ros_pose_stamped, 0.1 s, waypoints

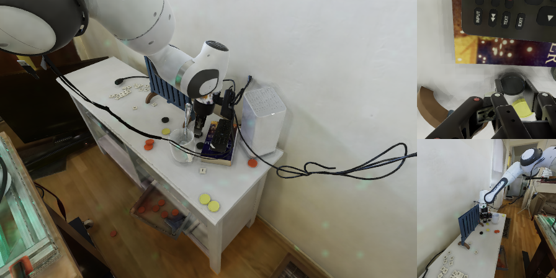R 594 -109 15, -13 18 -98, -82 -58 0, 31. Camera 187 -588 593, 50 51 -70, 70 -71 -3
pose: {position: {x: 0.5938, y: -0.1092, z: 0.0153}, orientation: {x: -0.882, y: 0.458, z: 0.100, w: 0.050}}
gripper: {position: 0.0306}

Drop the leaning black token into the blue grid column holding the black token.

pose: {position: {x: 0.5935, y: -0.1094, z: 0.0153}, orientation: {x: -0.884, y: 0.455, z: 0.099, w: 0.049}}
gripper: {position: 0.0045}
